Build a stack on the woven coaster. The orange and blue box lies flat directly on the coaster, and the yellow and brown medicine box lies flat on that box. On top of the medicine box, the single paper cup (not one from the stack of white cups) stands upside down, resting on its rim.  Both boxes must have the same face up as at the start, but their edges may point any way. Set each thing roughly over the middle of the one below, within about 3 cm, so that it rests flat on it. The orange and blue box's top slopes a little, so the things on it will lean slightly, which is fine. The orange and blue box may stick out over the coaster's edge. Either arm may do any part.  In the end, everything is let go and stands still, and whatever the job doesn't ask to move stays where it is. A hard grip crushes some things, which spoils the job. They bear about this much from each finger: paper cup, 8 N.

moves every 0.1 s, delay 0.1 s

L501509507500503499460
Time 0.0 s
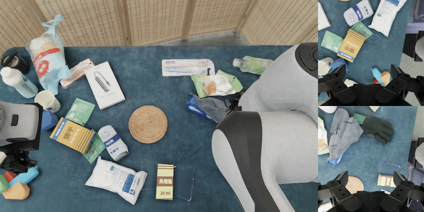C569 R553643282500600498507498400085e561558165 L427645271501600498510498401085e436557155

L502518515500505499460
L504530523500509498460
L506541529498511497472
L507546531497512496487
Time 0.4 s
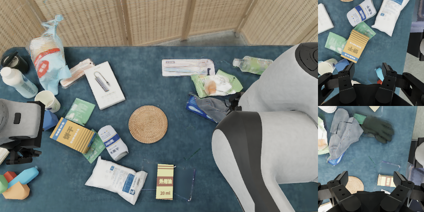C569 R553643282500600498507498400085e561558165 L427648275500600500506500400048e436556159

L508548532496512495500
L508547534496512495500
L508545535497512494500
L507531528497509495500
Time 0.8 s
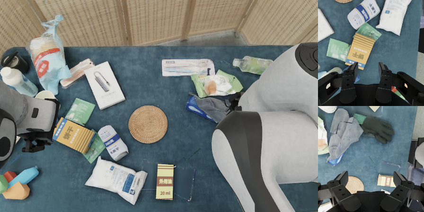C569 R553643282500600498507498400085e561558165 L428660283502600499495499400040e434551173

L507531528498509495500
L507532530498510495500
L508537533499511495500
L506531525498508496500
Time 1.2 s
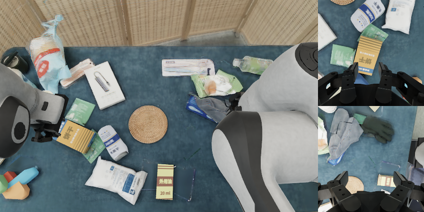C569 R553643282500600498507498400085e561558165 L429669290505600498485499401040e432550187

L506534527498509496500
L506536529498510496500
L506539533499511495500
L505532526498508496500
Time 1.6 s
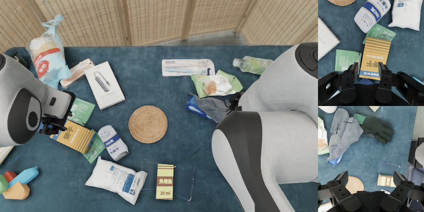C569 R553643282500600498507498400085e561558165 L431677297507600497477499403040e432550200

L504533526498508497500
L504531525498508497500
L505529525499508496500
L505527523499507497500
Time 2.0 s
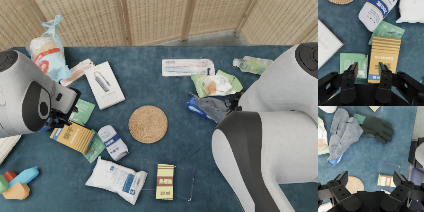C569 R553643282500600498507498400085e561558165 L431685304509599496469499405040e433553212

L504525520499506497500
L504519515499504498500
L504516513500504498500
L505514511500503498500
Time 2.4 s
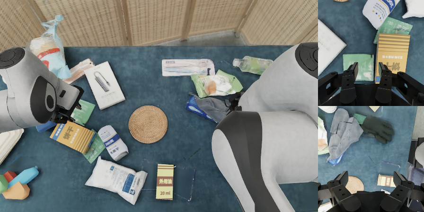C569 R553643282500600498507498400085e561558165 L431691308510599495465498406040e433555219

L505513510500503497500
L505514510500503497500
L505515511500504498500
L505515511500504498500
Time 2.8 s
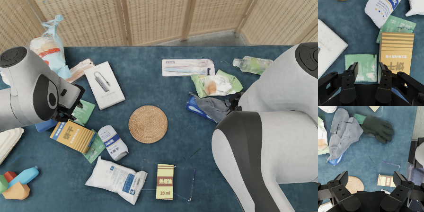C569 R553643282500600498507498400085e561558165 L432692310511599495463499407040e433556222

L505514509500503498500
L505512507500502498500
L505510506
L504508505
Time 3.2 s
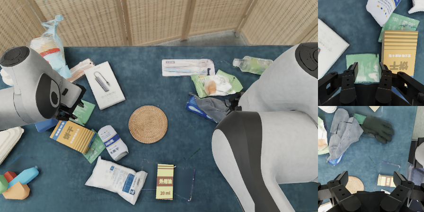C569 R553643282500600498507498400085e561558165 L432694311511599494461499408040e433557224

L504507504
L504507504
L504506503
L503505503
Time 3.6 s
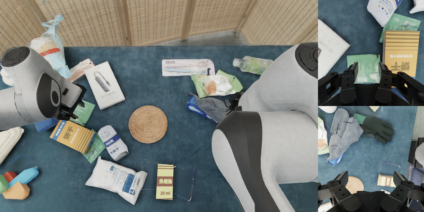C569 R553643282500600498507498400085e561558165 L432695312512599495461500408040e433558225

L502503502
hold
hold
L499498499
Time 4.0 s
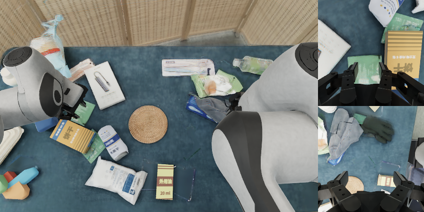C569 R553643282500600498507498400085e561558165 L433697313513599494460500408040e433559227

L499498499
L499498499
L499498499
L499498499
L499498499
L499498499
L499498499
R489505499500501500460 L499510499
R478510498500503501460 L499521499
R465517497500504501460 L498530499
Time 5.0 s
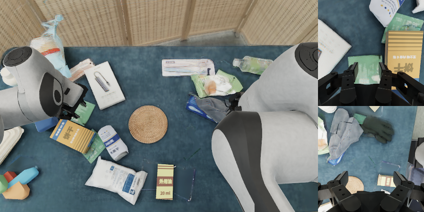C569 R553643282500600498507498400077e561558165 L433697313513599495460500408040e433559228

R454523495500505502470 L498537498
R451527494500505502486 L498540498
R450529494500506502495 L497532495
R451529495500506503500 L497523492
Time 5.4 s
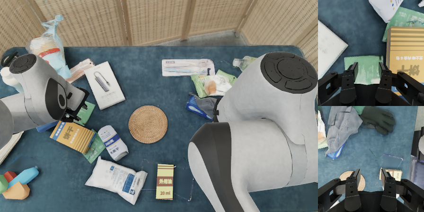C569 R541647280500600499503499400040e561558165 L432705313513599495460500408040e434561232

R452529496499506503500 L496515490
R465523497498505502500 L497509491
R465523497498505502500 L496506488
R462524497499506503500 L495504485
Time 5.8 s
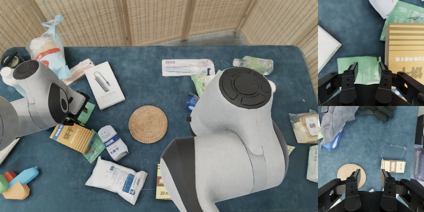C569 R529652279498600500498500400040e561557167 L431709311512599494460500408040e433563235

R455527496499506503500 L494503481
R464523495498505502500 L496502482
R463524495498505502500 L496501480
R461525496498505502500 L496499479
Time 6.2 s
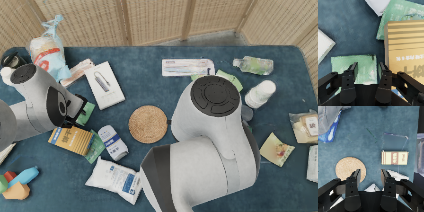C569 R519657278497600501494501400040e560555171 L429710308512599494460500408040e433563234

R456527496499506503500 L495499477
R464523495498505502500 L497498480
R463524495498505502500 L496498480
R460524495498505502500 L496498480
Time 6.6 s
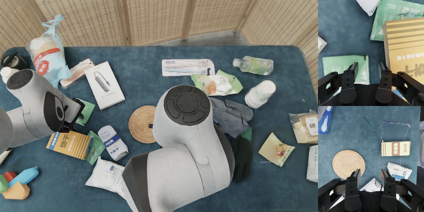C569 R509662277496600502490501401040e558553176 L427711304512599494460500408040e432562232

R454525496498506503500 L495498478
R462521496498505503500 L496498481
R459521496497505503500 L498490485
R457522497497505503500 L500483489
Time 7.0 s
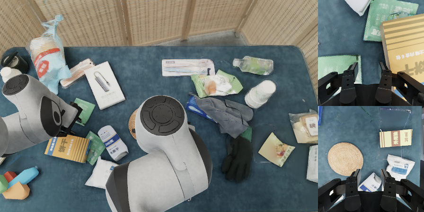C569 R499667276495600503486502401040e555552182 L426711301512599494460500408040e432561230

R452524497498506503500 L501477492
R460521497497505503500 L501480492
R458522496497505503500 L496477490
R457523496497505503500 L491475488
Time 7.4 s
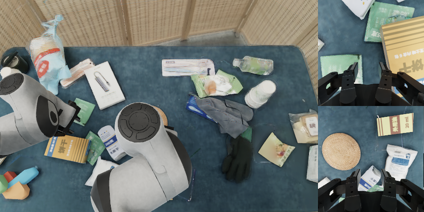C569 R489672275493600504482503402040e552551189 L426706301513599496460502408040e431558226

R452525496498506503500 L486472487
R461521496498505502500 L486478487
R461523497498504502500 L475483482498501502500
R461524499498504501500 L465490477497500502500
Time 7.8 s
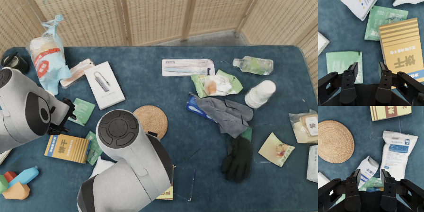C569 R478677273491599504476502403040e548550197 L424699301515599497461503408040e431556221

R456526499499505501500 L455493473497500502500
R464522500498504501500 L463496476497501502500
R462523499498504501500 L463495476498501502500
R460524500498504501500 L464494477498501502500
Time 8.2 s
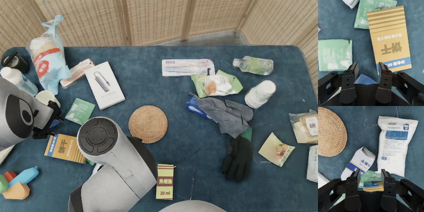C569 R468681272490599505472502404040e544551206 L413698297515599496463502407040e428555218

R455526500499505502500 L461493475498501502500
R463522499498503502500 L469493478497501502500
R463523497497503502500 L475494480497501502500
R465522497498503501500 L482495483498502502500
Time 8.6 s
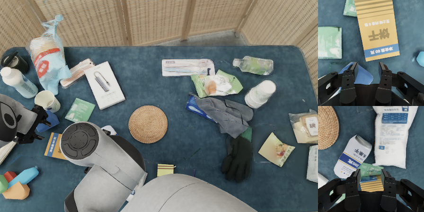C569 R458686272489599506468502405040e540553216 L403696293514599497464502407040e426554216

R466521498499503501500 L486496485498502502500
R468520498498503501500 L487496485498502501500
R473518499498503501500 L488496485497502501500
R481515500 L490497486497502501500
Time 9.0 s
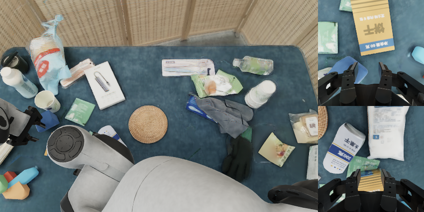C569 R449690271488599505465501406040e537556224 L399696291514599497464502407040e425554215

R484513501 L493497488497502502500
R486512501 L495497489498502502500
R486511501500501501500 L497497490498502502500
R486511500 L497497490498502502500
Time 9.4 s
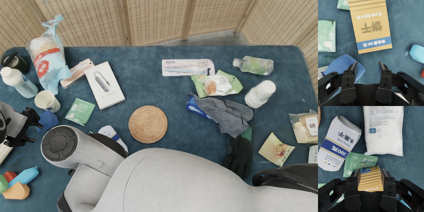C569 R446692270488599505464500407040e534558227 L398696290514599497464502407040e425554214

R486512500 L497497490498502502500
R486513500 L498498491
R487512500500501500500 L498498493
R490511501 L499499496
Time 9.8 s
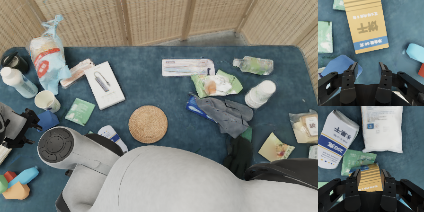C569 R443693270487599505463500407040e533559229 L397695288513599495462501408040e425554213

R492509501
R494508501
R495508501
R495508501
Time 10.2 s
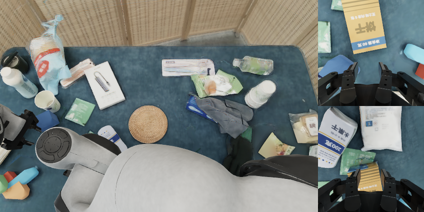C569 R442693270487599505463500407040e532560230 L397695287513599495462500407040e425553212

R496507500
R496506500
R498503500
hold
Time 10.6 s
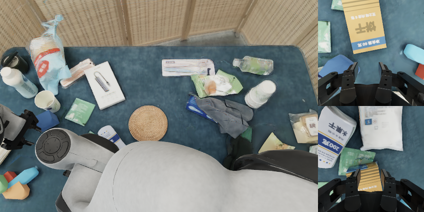C569 R441695270487599505463500407040e531561231 L397695287513599495463500407040e425553212

hold
R501497501
R501498500
R501498500
R502498500
R502498500
R502498500
R502498500
R502498500
R502498500
R504500503500496500500 L501503499499496500500
R507502507500493500500 L502504497499492500500
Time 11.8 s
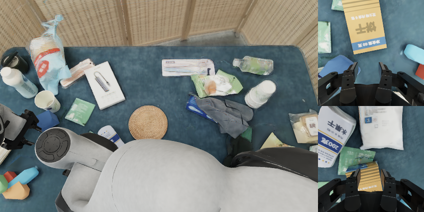C569 R441696270487599505463500407040e531561232 L397695288513599495463500407040e425553212

R511505513500487500500 L503507493500487500500
R515507518500482500500 L505509490500484500500
R514514516500484500500 L505515491501486500500
R510521511499487500500 L505520492502489499500
